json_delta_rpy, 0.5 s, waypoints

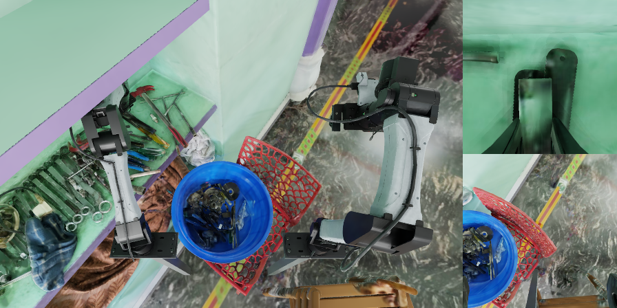R 273 -325 306, 47 0 -88, -1 -100 -1, 98. L 536 463 20, 24 37 -90, 84 -55 0, 23. Camera -146 6 868, 49 -1 -87, 0 -100 1

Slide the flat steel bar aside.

{"right": {"rotation": {"roll": 0.0, "pitch": -0.1, "yaw": 0.0}}, "left": {"position": {"x": 10.6, "y": -3.5, "z": -2.4}, "rotation": {"roll": 1.9, "pitch": -0.6, "yaw": -0.6}, "grip": 0.20}}
